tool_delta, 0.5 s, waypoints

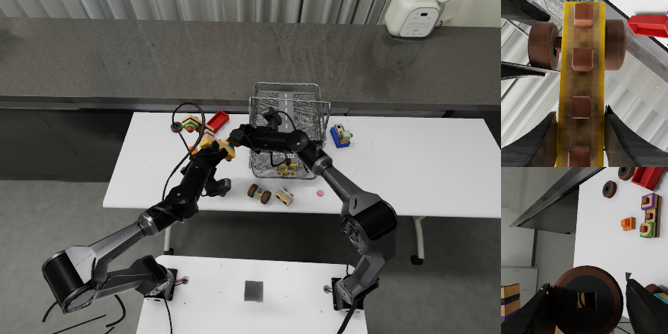R -41 667 520, -78 44 44, 53 84 9, 51. L -119 638 461, 17 30 94, -81 58 -4, 31. Camera 938, -1 85 53, 100 1 0

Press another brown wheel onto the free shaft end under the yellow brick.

R496502503499499499487 L500500501500500500486
